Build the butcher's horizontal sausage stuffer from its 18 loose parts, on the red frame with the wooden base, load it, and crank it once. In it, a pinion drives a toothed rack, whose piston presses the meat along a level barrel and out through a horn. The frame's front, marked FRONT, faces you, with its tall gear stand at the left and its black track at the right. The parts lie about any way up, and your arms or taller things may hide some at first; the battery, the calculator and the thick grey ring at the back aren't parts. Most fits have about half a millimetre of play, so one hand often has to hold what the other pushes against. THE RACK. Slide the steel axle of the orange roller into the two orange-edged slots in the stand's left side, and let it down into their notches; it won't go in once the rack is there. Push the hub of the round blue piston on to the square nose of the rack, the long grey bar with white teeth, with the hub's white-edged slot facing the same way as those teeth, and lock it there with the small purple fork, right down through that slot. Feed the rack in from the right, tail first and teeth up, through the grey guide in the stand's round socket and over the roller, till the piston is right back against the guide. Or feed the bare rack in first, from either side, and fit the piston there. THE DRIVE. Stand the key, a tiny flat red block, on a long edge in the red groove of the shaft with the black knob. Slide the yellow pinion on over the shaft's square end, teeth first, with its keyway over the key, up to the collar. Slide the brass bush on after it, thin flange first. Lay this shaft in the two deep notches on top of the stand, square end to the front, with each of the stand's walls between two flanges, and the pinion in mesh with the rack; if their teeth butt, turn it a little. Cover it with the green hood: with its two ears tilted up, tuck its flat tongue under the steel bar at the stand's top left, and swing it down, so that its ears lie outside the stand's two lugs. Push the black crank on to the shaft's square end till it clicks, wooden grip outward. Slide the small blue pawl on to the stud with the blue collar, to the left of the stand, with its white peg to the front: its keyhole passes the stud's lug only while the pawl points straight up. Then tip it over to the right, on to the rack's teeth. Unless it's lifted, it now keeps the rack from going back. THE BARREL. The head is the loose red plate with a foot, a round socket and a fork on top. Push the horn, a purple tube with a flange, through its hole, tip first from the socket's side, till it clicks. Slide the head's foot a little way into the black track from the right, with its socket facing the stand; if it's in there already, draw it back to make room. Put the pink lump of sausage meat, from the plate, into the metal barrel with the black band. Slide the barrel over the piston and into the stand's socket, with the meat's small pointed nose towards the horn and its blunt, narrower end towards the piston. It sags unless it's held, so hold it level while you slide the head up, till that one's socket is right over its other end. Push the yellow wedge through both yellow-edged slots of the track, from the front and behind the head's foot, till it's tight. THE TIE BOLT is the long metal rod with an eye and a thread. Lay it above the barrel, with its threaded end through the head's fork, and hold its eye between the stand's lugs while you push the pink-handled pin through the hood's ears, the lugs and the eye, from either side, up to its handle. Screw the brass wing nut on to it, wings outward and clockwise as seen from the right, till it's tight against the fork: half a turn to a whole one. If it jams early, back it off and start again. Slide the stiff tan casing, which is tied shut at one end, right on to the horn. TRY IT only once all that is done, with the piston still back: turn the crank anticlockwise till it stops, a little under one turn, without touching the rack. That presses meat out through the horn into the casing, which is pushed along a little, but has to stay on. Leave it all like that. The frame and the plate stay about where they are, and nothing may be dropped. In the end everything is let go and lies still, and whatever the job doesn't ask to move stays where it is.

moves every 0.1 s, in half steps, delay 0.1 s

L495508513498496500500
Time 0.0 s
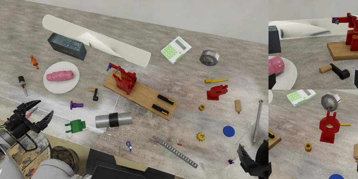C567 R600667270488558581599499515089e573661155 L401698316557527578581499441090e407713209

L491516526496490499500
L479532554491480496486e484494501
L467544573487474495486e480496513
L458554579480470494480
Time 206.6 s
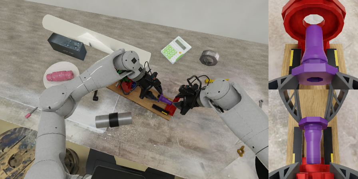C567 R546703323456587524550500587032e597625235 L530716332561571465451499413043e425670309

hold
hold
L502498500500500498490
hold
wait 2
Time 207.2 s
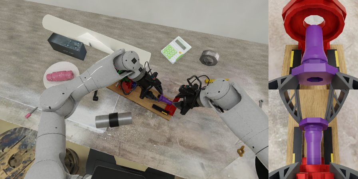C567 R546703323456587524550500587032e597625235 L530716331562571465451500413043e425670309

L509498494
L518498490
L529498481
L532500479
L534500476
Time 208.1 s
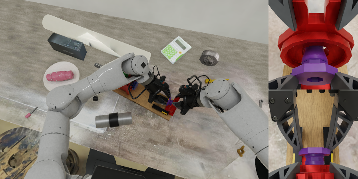C567 R546703323456587524550500587032e597625235 L540716326562571465451500413043e431671309

L505500495
hold
hold
L505500497
L511500494
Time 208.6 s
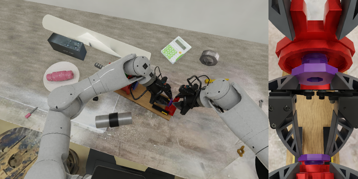C567 R546703323456587524550500587032e597625235 L542716325562570465451500413043e432671310

L513500493
L513500493
L509500496
L505500497
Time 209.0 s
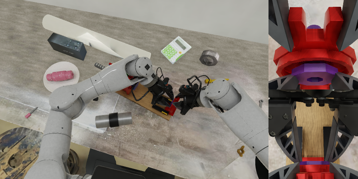C567 R546703323456587524550501587032e597625235 L544716324562570465451500413043e433671310

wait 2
L500500500
L500498502
L500498502502500500514
L500500500502500500506
L500500500500500500505
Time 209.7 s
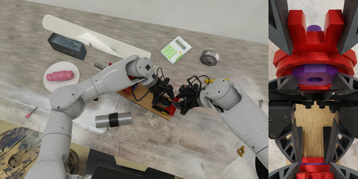C567 R546703323456587524550501587032e597625235 L544716324562570465451500413047e433671310

hold
hold
hold
hold
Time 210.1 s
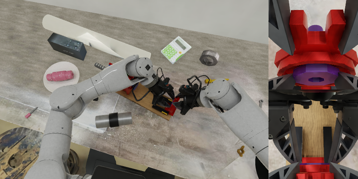C567 R546703323456587524550501587032e597625235 L544716324562571465451500413050e433671309

L493498504
L485498507
L480500513
L480498513
L490498508502500500477
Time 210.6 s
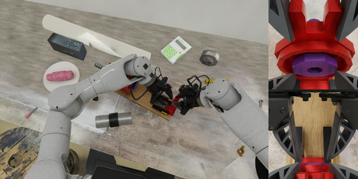C567 R546703323456587524550501587032e597625235 L541716325562570465451500413050e432671309

L497498505502500500477
L500498500502500500487
hold
hold
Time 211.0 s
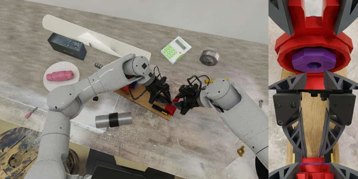C567 R546703323456587524550501587032e597625235 L541716325562570465451500413028e431671309

L499498504
L499498504
L504498501
L510498498
L515498495
L517498492
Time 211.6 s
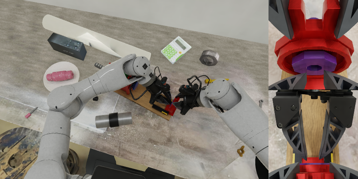C567 R546703323456587524550501587032e597625235 L542716325562571465451500413028e432671309

L515498493
L513498495
L509498496
L507498496
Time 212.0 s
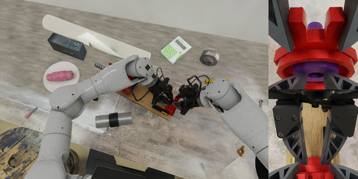C567 R546703323456587524550501587032e597625235 L544716324562571466452500413028e433671310

L505496497
L505496497
L505496497
L505496497
L505496497
L505496497
L505496495
L505496495
L505496495
L505496495
L505496495
R500500500500502500517 L491496504
R500500500500502500517 L476496511
R507486494500500498514 L458482523
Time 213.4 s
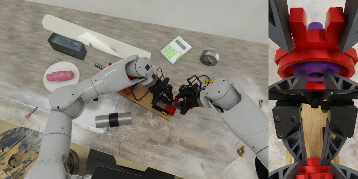C567 R546703323456586525550500587039e597625235 L543716324562571466451500413028e432671310

R515478486 L448470532
R511464485500498500500 L440452554502492502500
R503458487500494500500 L436444573507488505500
R455478491502482500517 L431442589510482506507
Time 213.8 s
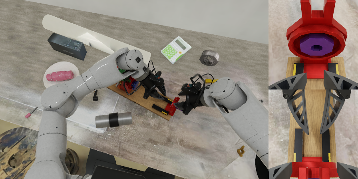C567 R547696322456586525548499588047e597624233 L533709332562571467453500412028e426667310

R413500496502472500517 L430446591510480508507
R391530489500468502520 L423452588510478508510
R395546486501470504512e486514556 L420454585510478508506
R397558479497472507515e488524558 L411462581510478510509
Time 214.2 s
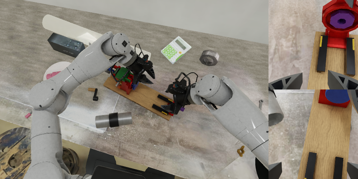C567 R530696322450584520531496595071e593622240 L519699349562576480465504406037e420659310

R399560477498474511510 L406464578509478512507
R402562474498474511510 L400472569507476513511
R403564470498474509505 L395476564507476513508
R403564468496474511500 L386488551507478513511
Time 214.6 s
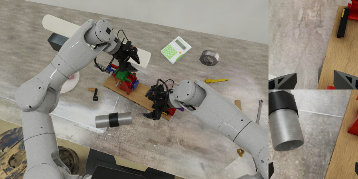C567 R512705319442581512515497599085e590626250 L503694362558581493478507403048e414653308

R402564464495474513500 L383494544505478511507
R411560468494476511500 L380504532503480512510
R417554467496478511500 L378510524503480512507
R442540476498484509500e478542540 L378518514501482512510
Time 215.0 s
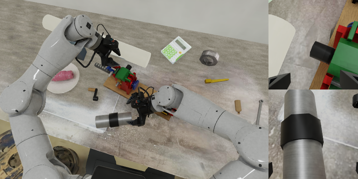C567 R489718312432574498496498600087e583633264 L477693371550587505493509401062e402650304

R463530481495488505500e487534525 L379522508499484513507
R484516491497494503500 L380526504498486511507
R496510493 L380528502498488511500
R503506495 L379534498496488511500e458494466
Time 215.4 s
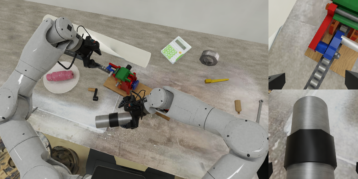C567 R482722310430571493489499599087e580638269 L454697373542590509502509400072e392650297

R503506495 L380536495494488510500
R503506495 L378534496496490509500
R503506495 L380536493496490509500
R503506495 L381538491493490508500
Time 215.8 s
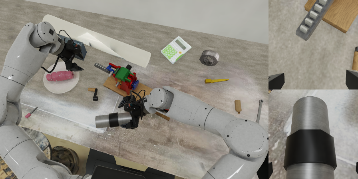C567 R482722310429571493489499599087e580638269 L430704373535593509508507401073e385650292

R503506495 L381542489493492508500
R503506497 L383544491493492508500
R502504498 L383544489493492508500
L387542490493492508500
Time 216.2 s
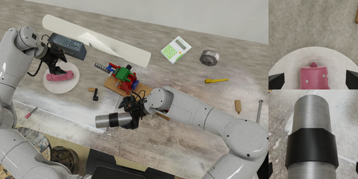C567 R482722310430571492489499599087e580638269 L408712371530595508512504401073e381652288

L394540490493494506500
L420532491493494504500
L447524493495496503500
L476514495
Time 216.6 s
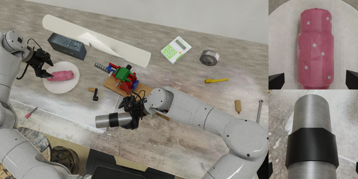C567 R482722310430571492489500599087e580638269 L389718370527596506515502401073e382653288

L489508496
L495504497
L497502497
L497502497
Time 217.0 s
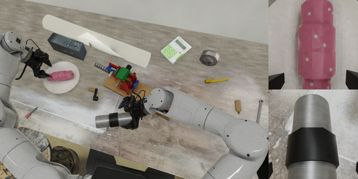C567 R482722310430571492489500599087e580638269 L388719370526596505515501401073e382654289

L497502497
L497502497
L497502497
L497502497
L497502497
L497502497
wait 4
R491510498
R481522498
R464538496
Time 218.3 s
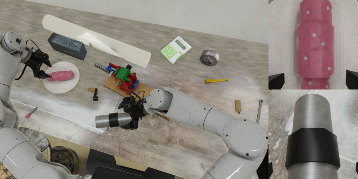C567 R482723309430571492489500599087e579638269 L387719370526596505515501401073e382654289

R454548496500500498500
R459540492
R469528497
R484512501502502500460
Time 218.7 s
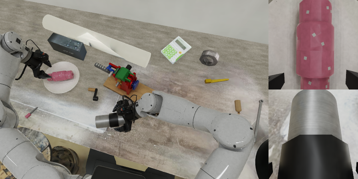C567 R474732308431572492488500599087e574643275 L387719370526596505515501401073e382654289

R494502501500500500460
R498498500500500502460
R498496502500500502460
R498496502500500502460
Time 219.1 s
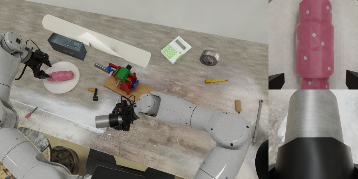C567 R472734308431572492489500599068e572644276 L387719370526596505515501401073e382654289

R498496502500500502460
R498496502
R498496502
R498496502
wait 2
L506514501
L513528501
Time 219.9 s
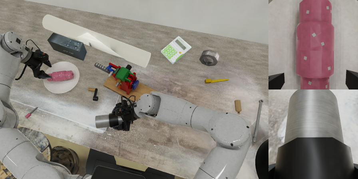C567 R472733308430571492489500599068e572644276 L387720370526596505515501401073e382654289

L521550502500502500500
L525564501500504500500
L520558500
L515544501
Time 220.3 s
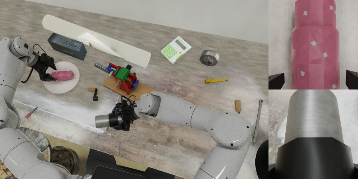C567 R472733308430571492489500599068e572644276 L391729370526596505514501401073e382656289

L509522502500500500460
L504508501500500500460
L502500502500500500460
L502498502500500500460
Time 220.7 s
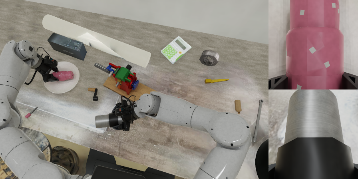C567 R472733308430571492489500599068e572644276 L392734370526597504514500401053e383658290

L502498502500502500460
L502500502500502500460
hold
hold
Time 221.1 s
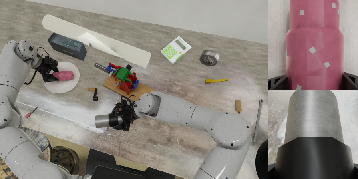C567 R472733308430571492489500599068e572644276 L392734370526597504514500401053e383658290

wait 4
L502484502
L502470502
L498456498503498497490
L492452492507494496490
L493464469509490494490
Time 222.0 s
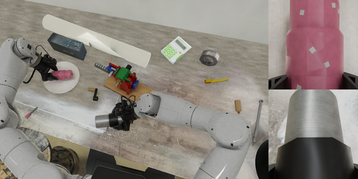C567 R472733308430571492489500599068e572644276 L392729369526596504514500401053e381657287

L497478449511490494490
L514490423500492492490
L533496407490494492490
L547502404482498494490
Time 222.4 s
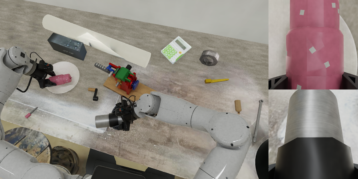C567 R472733308430571492489500599068e572644276 L393725359529595508520502402053e372655275

L553506405478500494490
L557512406476502495490
L557514406475504497490
L555514404475506497490
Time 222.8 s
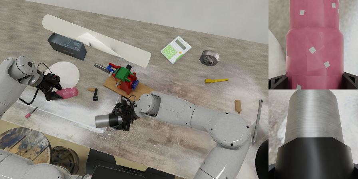C567 R472733308430571492489500599068e572644276 L406727337533594492520485403053e368655267

L557514404473508498490
L555518404471508498490
L555518404471508498490
L550518409473508500490
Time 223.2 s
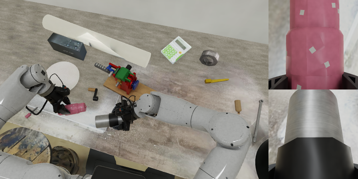C567 R472733308430571492489500599068e572644276 L417731318533590472515466407053e367655265

L545516414475508499490
L531512438482506500490
L520508459488504501490
L510502481494502499490
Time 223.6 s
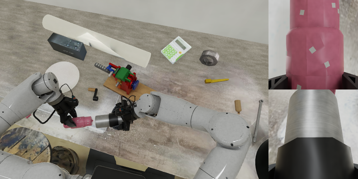C567 R472733308430571492489500599068e572644276 L425734303531585457511452413053e367656265

L505500493
hold
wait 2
L507496503
L511492506500500502490
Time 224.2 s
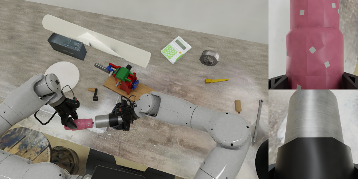C567 R472733308430571492489500599068e572644276 L426734301531584455510450414053e368656266

L510494506
L505496505
L501496504
L500496502
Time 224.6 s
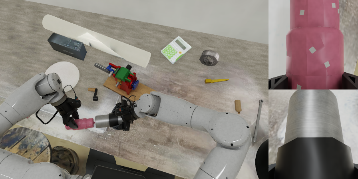C567 R472733308430571492489500599068e572644276 L427734302531584455510450414053e368656267

L500496502
L501498504
L501498504
L499498504
L499498504
L501498504
L500496502
L500498502
L501498504
L499496504
L499494506500498502490
L501494506
L501496506
L515496505
L530496508
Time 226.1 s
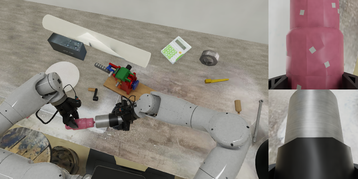C567 R472733308430571492489500599068e572644276 L428733302530584455512450414053e368656268

L547498510
L557498510
L553498507
L542498505
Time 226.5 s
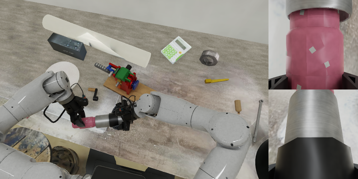C567 R472733308430571492489500599068e572644276 L437733303530584455512450414053e371657272

L521498504
L507498503
hold
hold
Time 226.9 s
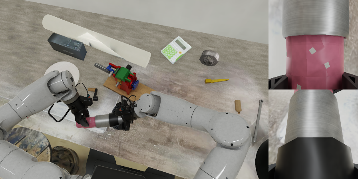C567 R472733308430571492489500599068e572644276 L441733304530584455511450414053e372658275

L509500504
L517500504
L526502505
L528502504
L526500505
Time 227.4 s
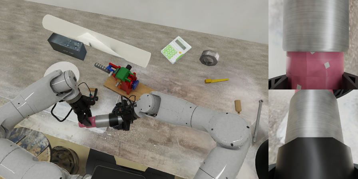C567 R472733308430571492489500599068e572644276 L444733304530584455512450414053e373658277

L522500506502500498490
L511500504e506488509
Le503486505
L499498506
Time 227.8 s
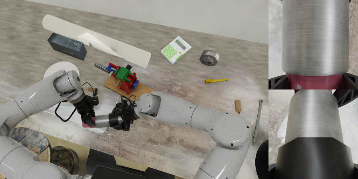C567 R472733308430571492489500599068e572644276 L448733304532583455511450414053e375658279

L501500506
L499500504
hold
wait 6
L500500502500500500516
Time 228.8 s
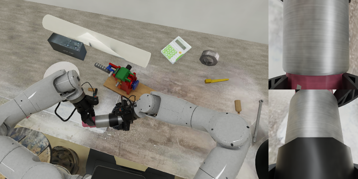C567 R472733308430571492489500599068e572644276 L448733305531584455511450414053e375657280

L500500502500500500516
L500500500500500500514
hold
hold
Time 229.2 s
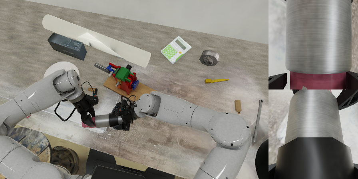C567 R472733308430571492489500599068e572644276 L448733305531584456511451414068e375657280

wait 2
L497486505
L490474512
L480458521503494497494
L474446522507488494494
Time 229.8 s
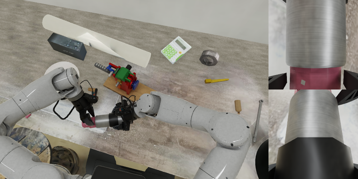C567 R472733308430571492489500599068e572644276 L446730307532584456511450414067e374656278

L459446511513474483476
L451454499517462474479
L440472488510456471466
L441484482501460469476
